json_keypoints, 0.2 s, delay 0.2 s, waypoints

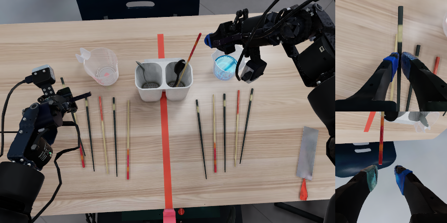R 457 -110 231, 32 61 -72, -48 76 43, 21. L 397 271 61, 53 10 -84, 28 -96 6, 5. Camera 140 7 754, 28 -2 -96, -5 -100 1
{"right": {"points": [417.9, -183.9, 317.4, 466.6, -126.2, 221.9, 446.7, -94.7, 239.7]}, "left": {"points": [333.2, 259.0, 162.4, 400.2, 259.5, 62.1, 393.3, 283.1, 60.7]}}

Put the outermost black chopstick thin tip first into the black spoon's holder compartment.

{"right": {"points": [407.2, -202.6, 316.9, 458.4, -147.9, 220.8, 441.1, -114.3, 240.1]}, "left": {"points": [333.2, 250.3, 178.0, 407.6, 251.9, 83.4, 402.3, 271.1, 81.7]}}
